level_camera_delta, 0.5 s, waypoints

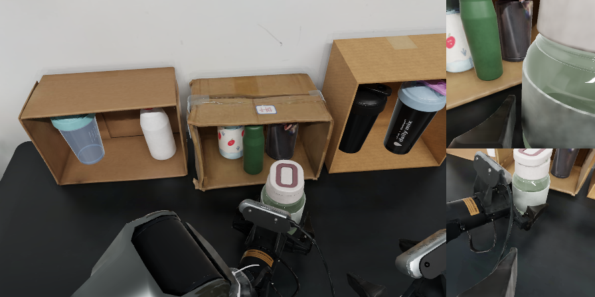R 219 484 216, -40 57 72, 87 0 49, 98. L 99 584 375, 39 24 89, 91 0 -40, 98. Camera 635, -2 73 68, 100 3 0

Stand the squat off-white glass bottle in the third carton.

R500500500 L500497500500500500470
